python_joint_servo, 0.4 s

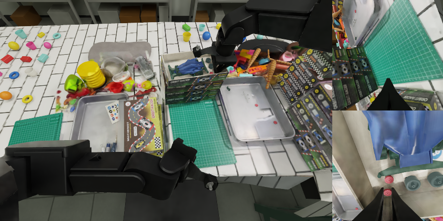R joints -78 26 101 -59 -64 52 59, 635 -171 156, 0 -1 -100, 100 0 0, 12. L joints 28 -24 -88 120 -18 -22 -66, 341 -48 112, 55 -47 -69, -63 31 -71, 0. Torso joints 12. Base. Camera 220 23 580, 49 0 -87, 0 -100 -1
right.servo_j([-1.367, 0.449, 1.757, -1.028, -1.111, 0.901, 1.038])
right.gripper.move(0.012)
left.servo_j([0.487, -0.411, -1.533, 2.086, -0.312, -0.382, -1.145])
left.gripper.move(0.000)
torso.move(0.012)
base.move(0.000, 0.000, 0.000)

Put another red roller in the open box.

right.servo_j([-1.355, 0.443, 1.757, -1.016, -1.097, 0.901, 1.025])
right.gripper.move(0.005)
